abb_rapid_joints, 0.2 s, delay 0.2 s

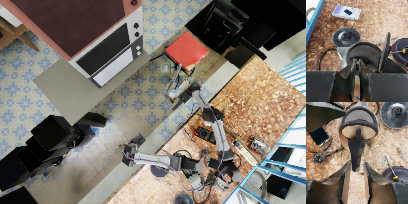R joints 38 92 87 -41 34 34, 375 -126 246, 80 -8 -59, -15 -99 -6, 23. L joints -30 142 135 -14 54 15, 489 -107 229, 9 -98 -20, -100 -9 2, 6. Camera 22 -125 1271, -13 13 -98, 68 73 0
T_ROB_R: MoveAbsJ [38.2,92.0,86.8,-40.5,34.3,34.0], vmax, fine, tool0;
T_ROB_R: g_MoveTo 23.3;
T_ROB_L: MoveAbsJ [-29.6,141.6,135.3,-13.8,53.8,15.1], vmax, fine, tool0;
T_ROB_L: g_MoveTo 5.5;

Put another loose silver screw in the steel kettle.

T_ROB_R: g_MoveTo 23.7;
T_ROB_L: MoveAbsJ [-32.2,145.4,136.6,-8.8,51.3,12.9], vmax, fine, tool0;
T_ROB_L: g_MoveTo 0.0;
